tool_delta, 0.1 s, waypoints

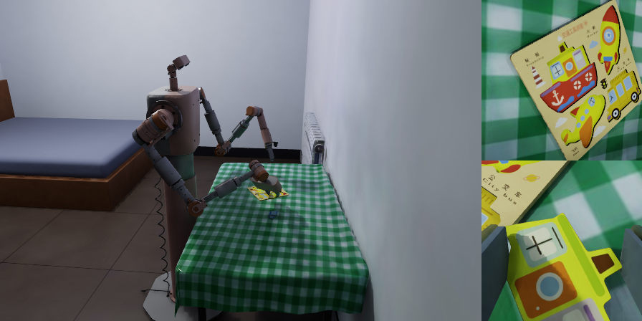R 169 804 1709, 37 75 55, 85 -3 -53, 49. L 182 708 1992, 24 82 -52, -9 -51 -85, 78. Camera 863, 0 34 94, 100 0 0

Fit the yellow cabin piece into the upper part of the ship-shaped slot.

R524483518501500499495 L500500500500500500500
